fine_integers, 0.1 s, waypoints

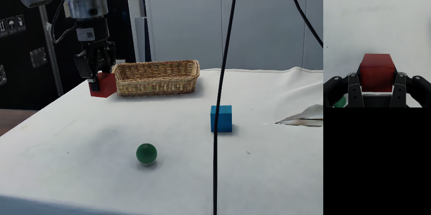R 663 12 117, -1 -1 -100, -16 -99 1, 50. Camera 244 770 388, 31 -87 -38, -95 -29 -9
66271,1181,11667,31253,-2470,-96,5027

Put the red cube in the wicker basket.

66974,-6647,11664,31419,-955,-131,1051
